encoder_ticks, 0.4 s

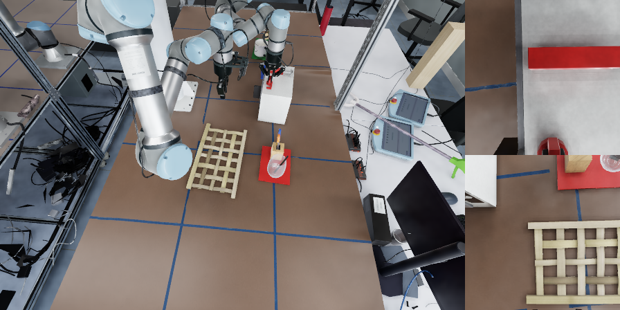R joints 42 -72 142 -123 117 65, 330 -302 302, 0 0 -100, -12 -99 0, 39. L joints -39 -164 -67 -79 -116 -143, 550 -82 224, 0 0 -100, 99 -14 0, 12. Camera 422 -1125 1014, -3 57 -82, 100 8 1
2523,1234,3658,648,3383,2784,39,1603,183,1285,1149,724,418,12

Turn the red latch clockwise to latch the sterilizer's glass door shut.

2523,1234,3658,648,3383,2784,39,1602,181,1286,1151,722,776,0
